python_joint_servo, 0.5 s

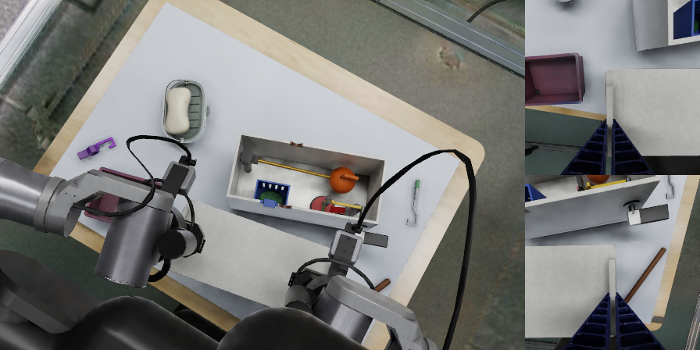R joints -44 -32 76 -125 -26 95 -7, 207 -48 154, 25 6 -97, 19 -98 -1, 8. L joints -17 65 -59 -141 28 84 1, 155 219 154, 14 3 -99, 20 -98 0, 8. Camera 149 44 1125, 17 10 -98, 50 -86 0
right.servo_j([-0.764, -0.557, 1.324, -2.186, -0.457, 1.662, -0.115])
right.gripper.move(0.008)
left.servo_j([-0.290, 1.134, -1.034, -2.467, 0.484, 1.458, 0.022])
left.gripper.move(0.008)

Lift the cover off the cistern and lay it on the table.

right.servo_j([-0.703, -0.525, 1.435, -1.993, -0.344, 1.476, -0.113])
right.gripper.move(0.000)
left.servo_j([-0.228, 1.040, -1.121, -2.250, 0.341, 1.304, 0.060])
left.gripper.move(0.000)
